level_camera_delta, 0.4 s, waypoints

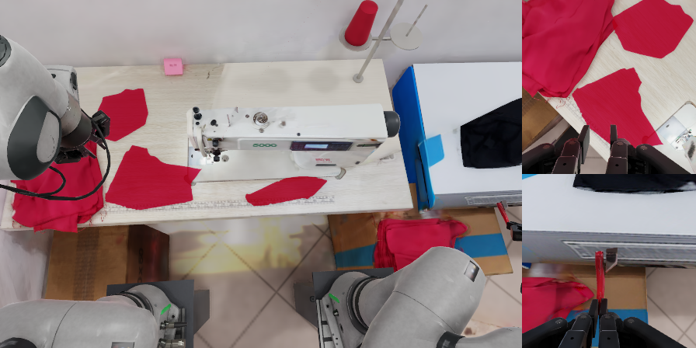R 763 883 135, -1 91 41, 100 -2 8, 7. L -351 668 271, -8 99 6, 66 0 75, 26. Camera 926, 3 95 31, 100 -4 0

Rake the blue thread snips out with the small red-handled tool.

R518518493501497501493 L500500500500500500501
